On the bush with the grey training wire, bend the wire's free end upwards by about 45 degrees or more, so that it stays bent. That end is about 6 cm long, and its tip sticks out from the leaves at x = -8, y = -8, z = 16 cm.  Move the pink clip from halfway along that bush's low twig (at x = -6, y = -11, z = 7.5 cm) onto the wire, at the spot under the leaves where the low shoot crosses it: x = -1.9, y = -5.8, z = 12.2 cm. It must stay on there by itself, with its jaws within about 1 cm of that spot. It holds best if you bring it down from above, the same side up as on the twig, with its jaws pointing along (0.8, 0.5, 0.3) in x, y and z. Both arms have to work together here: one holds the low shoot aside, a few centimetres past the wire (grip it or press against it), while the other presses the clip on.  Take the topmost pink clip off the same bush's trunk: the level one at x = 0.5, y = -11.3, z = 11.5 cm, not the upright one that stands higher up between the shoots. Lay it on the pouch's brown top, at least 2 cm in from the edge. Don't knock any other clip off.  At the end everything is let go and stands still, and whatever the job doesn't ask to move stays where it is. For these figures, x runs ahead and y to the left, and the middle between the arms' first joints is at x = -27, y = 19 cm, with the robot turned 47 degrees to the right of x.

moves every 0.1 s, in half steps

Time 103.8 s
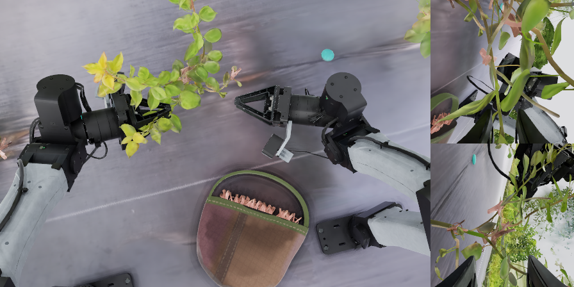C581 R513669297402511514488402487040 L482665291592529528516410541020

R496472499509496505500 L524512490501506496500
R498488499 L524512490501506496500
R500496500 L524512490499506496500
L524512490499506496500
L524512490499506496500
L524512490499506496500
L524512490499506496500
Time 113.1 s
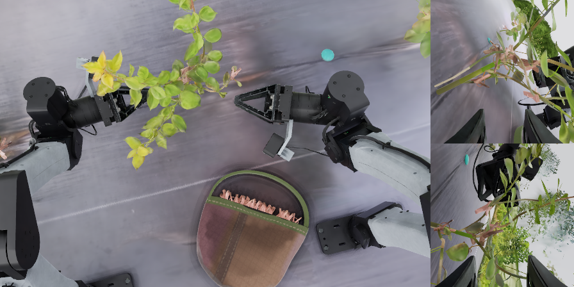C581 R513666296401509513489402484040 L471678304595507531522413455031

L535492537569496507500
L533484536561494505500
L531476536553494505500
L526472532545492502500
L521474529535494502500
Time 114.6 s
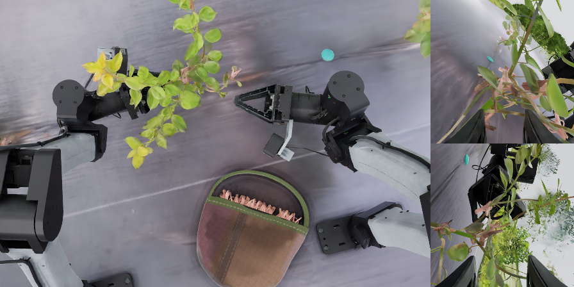C581 R513666296401509513489402484040 L481677311595500533524432430031

L503494511506496500500
L501494511506496500500
L500496506
L499496502
hold
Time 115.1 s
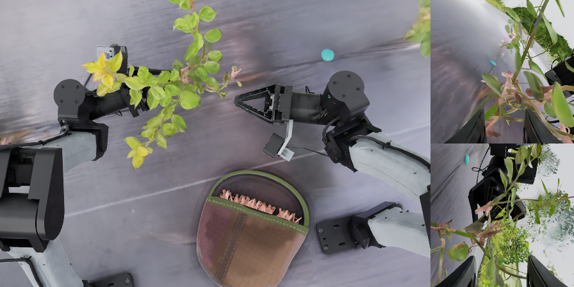C581 R513666296401509513489402484040 L481676312594499535526434430031

hold
hold
hold
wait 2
L508500500
L516498502
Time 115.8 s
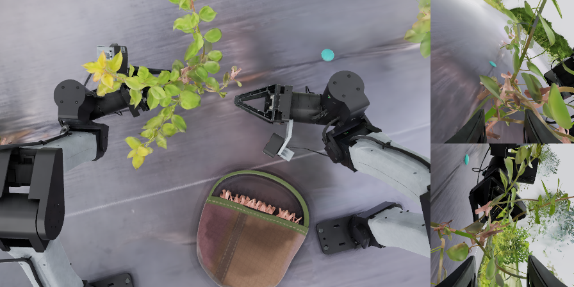C581 R513666296401509513489402484040 L481676312594499535526435429031

L515498504
L514498508
L511498512
L510500509
L514498510
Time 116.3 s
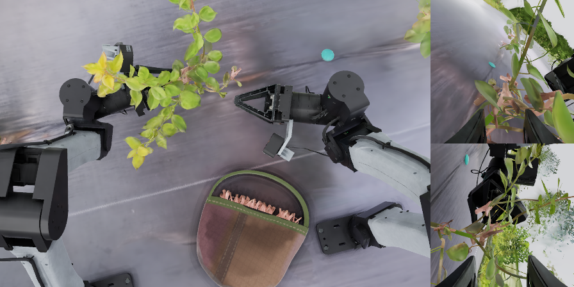C581 R513666296401509513489402484040 L484676313594499535526435429031

L518498509
L516496509
L513494506
L509492505
L505494504
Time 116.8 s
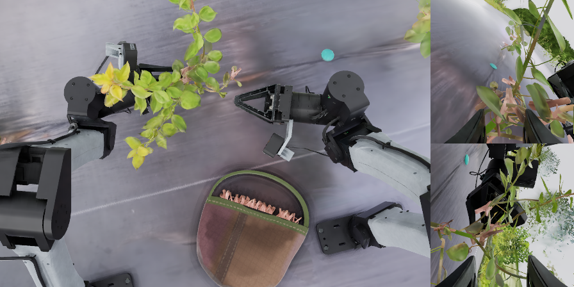C581 R513666296401509513489402484040 L486676314593499536526434429031

L506494502
L506494502
L504496499
L502496499
hold
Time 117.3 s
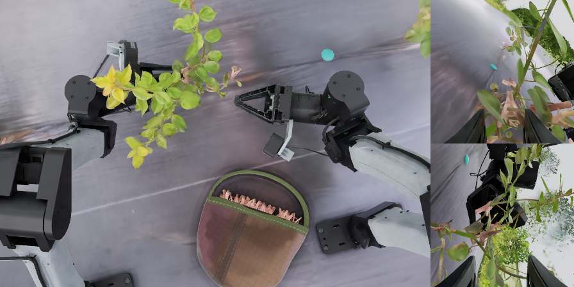C581 R513666296401509513489402484040 L486676314593499536526434429031

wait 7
L501496496500502500495
L504496495500502500495
L502494494500500500490
L499492496500498500490
L497492497500498500490
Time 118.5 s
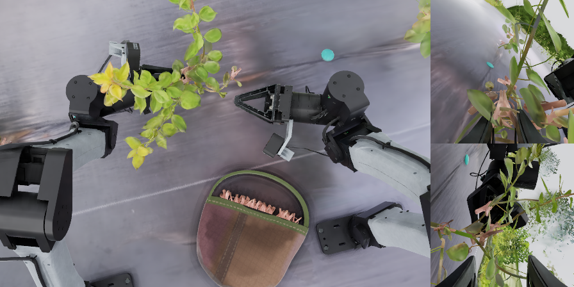C581 R513666296401509513489402484040 L487675313594499533524435428018

L496496501498496499490
L496496501498496499492
L495498503498494499493
L495498503498494499494
L495498503498494499494
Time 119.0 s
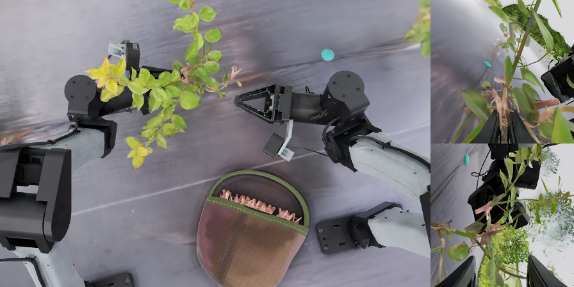C581 R513666296401509513489402484040 L487675312595499531523435428009

L496502505496494499495
L498502506496492499495
L498502506496492499495
L498502506498492499495
L496502505498492499505
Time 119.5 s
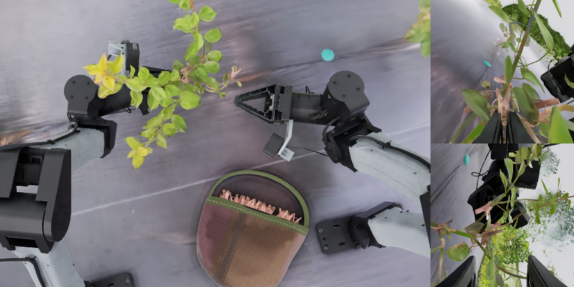C581 R513666296401509513489402484040 L487675312595499531523435428007

L496494505498492499500
L496488505498492499500
L495482505498492501500
L493478504498492501500
L484478499498492499500
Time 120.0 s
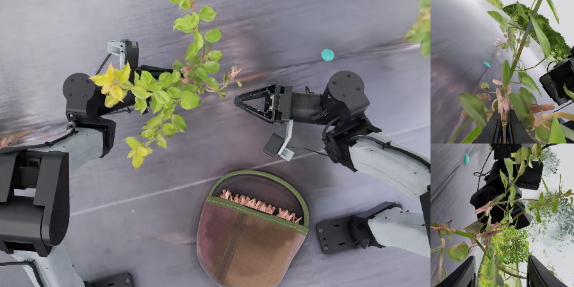C581 R513666296401509513489402484040 L487674312595500532524434429007

L476484495500494500500
L465494486
L459498482
L458500480
L461502485
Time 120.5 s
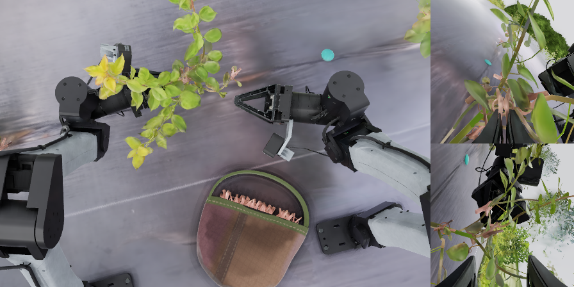C581 R513666296401509513489402484040 L483674311595500533524433430007

L465502486
L468502487
L470502487
L472504490
L472506490
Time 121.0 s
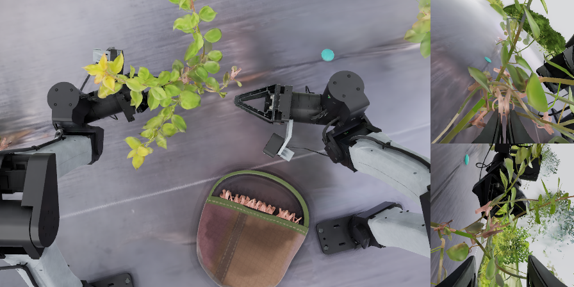C581 R513666296401509513489402484040 L480675309595500532524434429007

L473504492
L477506493
L483504495
L485504496
L486506498498494499500
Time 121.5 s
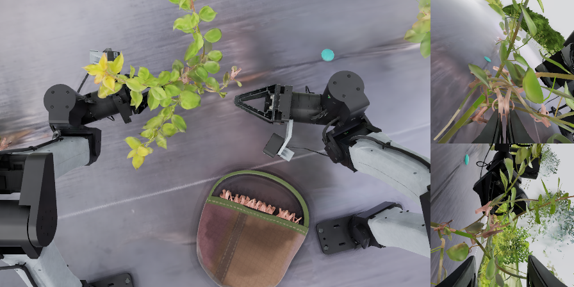C581 R513666296401509513489402484040 L478675308595499532524434428007

L486504498498494499500
L487502501
L491500502
L495496503
L498496501
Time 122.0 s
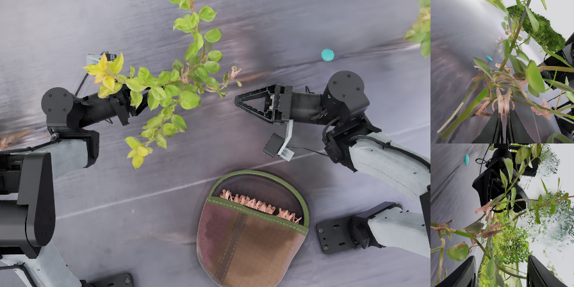C581 R513666296401509513489402484040 L477676307594500533524434429007

hold
hold
hold
hold
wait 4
L475494485
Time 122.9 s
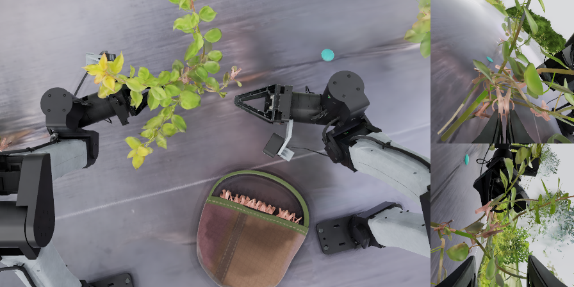C581 R513666296401509513489402484040 L476675307594499534525434429007

L452486472
L431476458
L431468449505502505500
L440468439503506511500
L463480446503508511500
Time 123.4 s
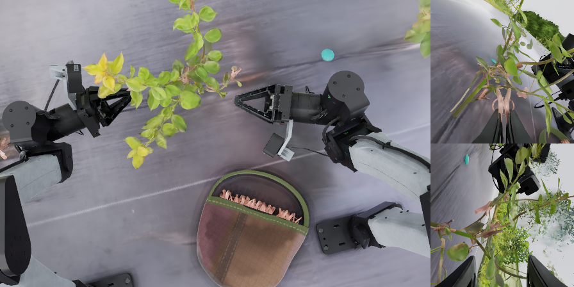C581 R513666296401509513489402484040 L462668301592501540531436430007

L476488443500506523500
L484504439495502534500
L485508427490498543500
L481506420490494551500
L476504416488490557500
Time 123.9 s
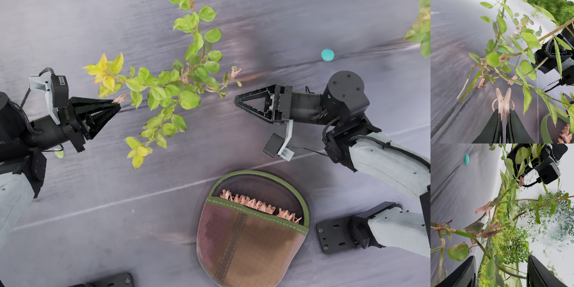C581 R513666296401509513489402484040 L458662293589516543544446428007

L474500407489488561500
L478498402488490563500
L484502404487490561500
L496512410484496556500
L506520412483498553500
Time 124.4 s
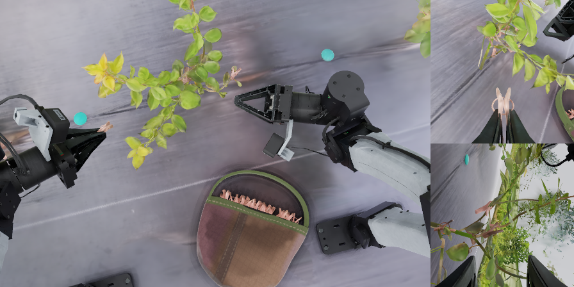C581 R513666296401509513489402484040 L453657278572545552568469433007

L523518411483508551500
L538514411484516549500
L529514433484514535500
L531512436484514533500
L536512433486514534500
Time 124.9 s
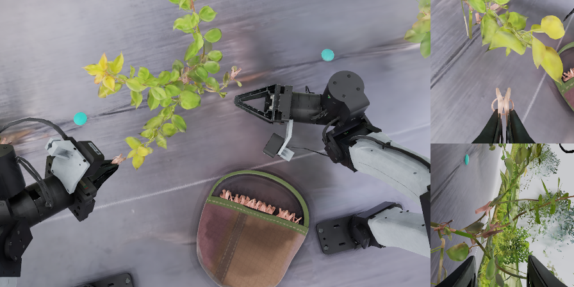C581 R513666296401509513489402484040 L460658264561565545569484429007

L538506438489516532500
L541502437491514533500
L538506438488510534500
L537508442487508532500
L538514446491506524500
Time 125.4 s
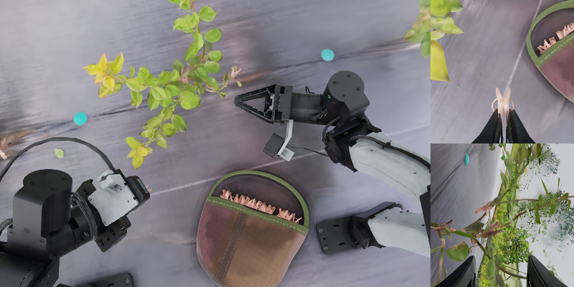C581 R513666296401509513489402484040 L471659251552577536560497420007

L541518449493506519500
L545522452494506513500
L550534454494506507500
L555542461496504501500
L564542464497506495500
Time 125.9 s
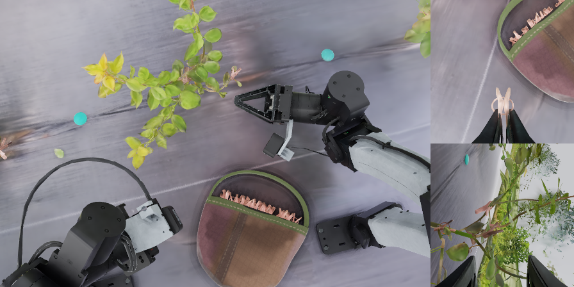C581 R513666296401509513489402484040 L481664240551581530551500414007

L571536468500506492500
L577532472503506490500
L578530472503508488500
L558520487502502492500
L558522487502502492500
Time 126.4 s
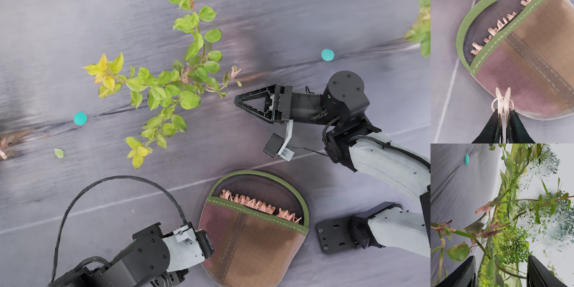C581 R513666296401509513489402484040 L494671232556578527544499410007

L566524481503504490500
L573534471503510490500
L558528479502506492500
L551518487502504492500
L549512489502504492500
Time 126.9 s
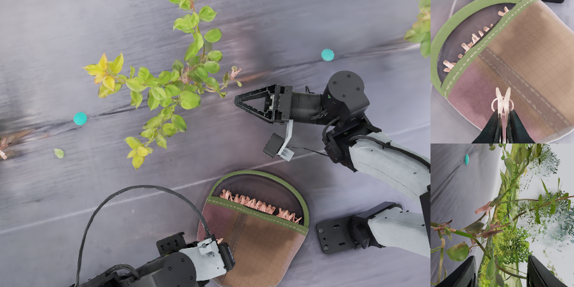C581 R513666296401509513489402484040 L504676227561575525538499408007

L546516486502506494500
L540518484501504496500
L533516486501504496500
L528512489
L523514492
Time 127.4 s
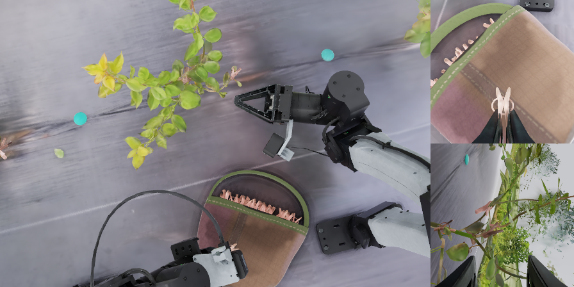C581 R513666296401509513489402484040 L510678225564573524535500406007

L522514490500502500500
L522518490500504500500
L520518489
L515516492
L512512493
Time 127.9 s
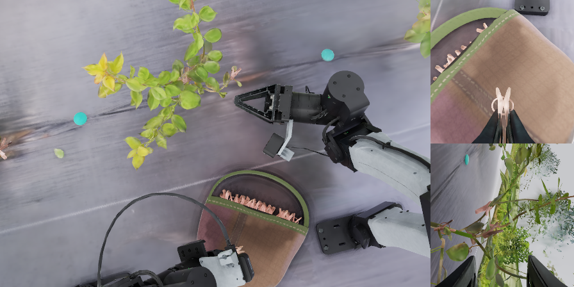C581 R513666296401509513489402484040 L512679224566572524534500406007

L508510494
L505512495
L504514495
L504514495
L504512495
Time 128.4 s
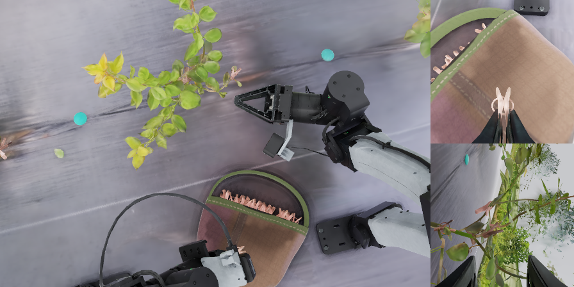C581 R513666296401509513489402484040 L513680223565572523534500406007

L503506497
hold
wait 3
L502504501
L504510501
L504514501
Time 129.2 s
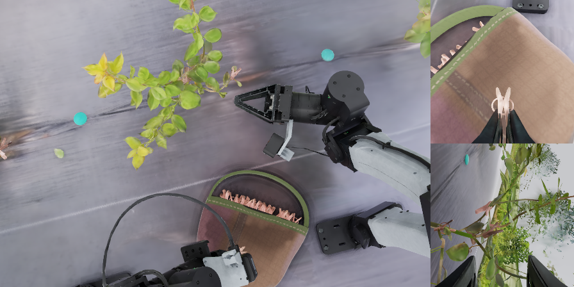C581 R513666296401509513489402484040 L513681223565573523534500406007

L502518501
L502518501
L504514501
L506514502
L506514502
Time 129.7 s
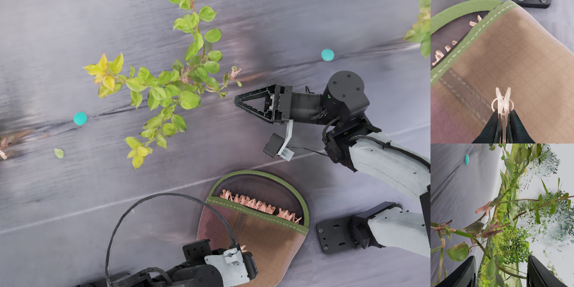C581 R513666296401509513489402484040 L514684223565573523534500406007

L504514501
L504516501
L504516501
L504516501
L506516502
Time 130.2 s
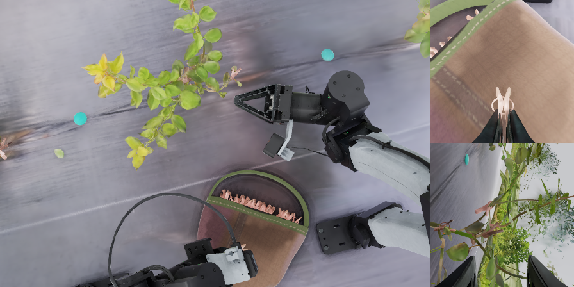C581 R513666296401509513489402484040 L514688224564573523534500406007

L506514502
L506512502
L504514501
L506516502
L504516501
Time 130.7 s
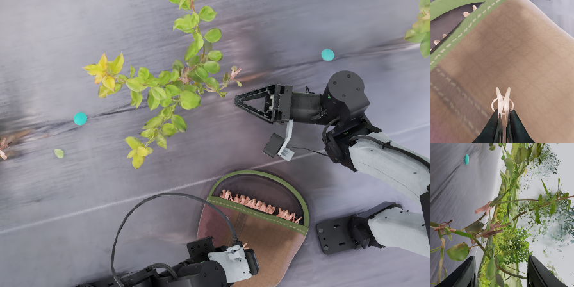C581 R513666296401509513489402484040 L515691224565573523534500406007

L502510501
hold
L498504499
L498504499
L498504499
L498504499
L498504499
L498504499
L498504499
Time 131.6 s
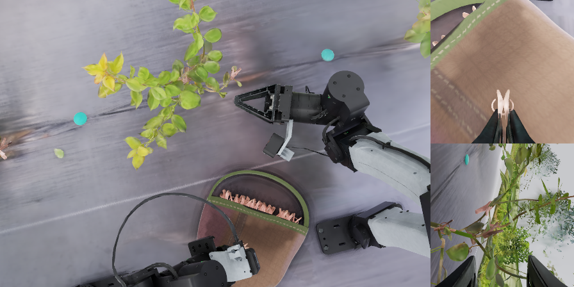C581 R513666296401509513489402484040 L516691224565572523534500406007

L498504499
hold
L498502499
L496502499
L498502499
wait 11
L498502499500502500523
L498502499500502500523
L496502501499500502515
